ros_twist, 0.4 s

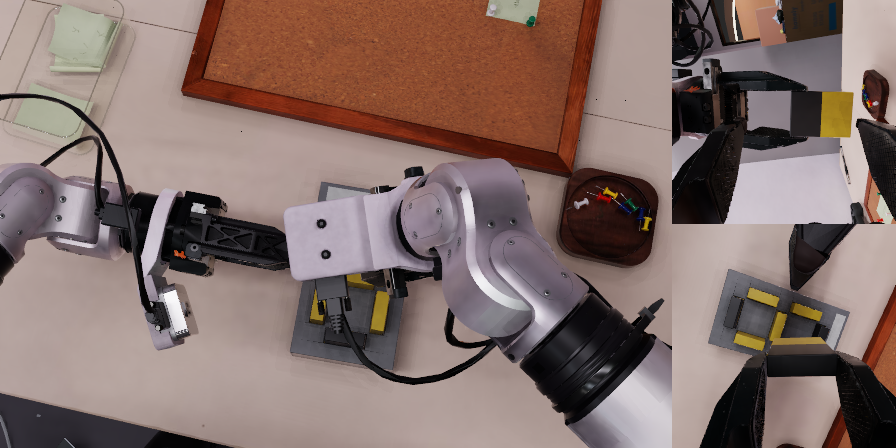R 291 -26 180, -2 37 -93, 92 38 13, 36. L 273 25 176, 3 -100 -1, 13 1 -99, 64. Camera 143 -37 844, 23 5 -97, 23 -97 0

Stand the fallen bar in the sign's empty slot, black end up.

right_twist: {linear: {x: 0.036, y: -0.044, z: -0.073}, angular: {x: 0.11, y: 0.04, z: -0.40}}
right_gripper: {position: 0.025}
left_twist: {linear: {x: 0.043, y: 0.070, z: 0.030}, angular: {x: -0.18, y: 0.09, z: 0.33}}
left_gripper: {position: 0.064}
